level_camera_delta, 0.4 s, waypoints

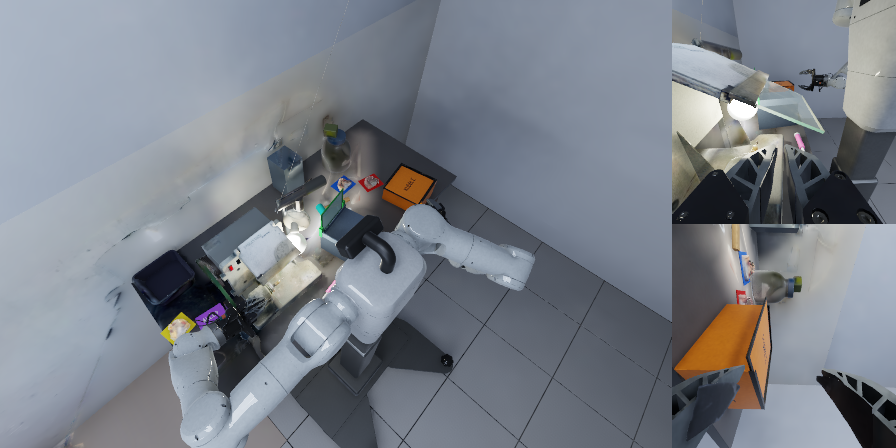R 399 1113 840, -43 1 90, 0 -100 0, 78. L -226 1048 394, 69 24 68, 70 2 -72, 7. Camera 1260, 1 83 56, 100 -1 0

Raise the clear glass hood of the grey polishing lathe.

R500500500500500501501 L528500529500500500499
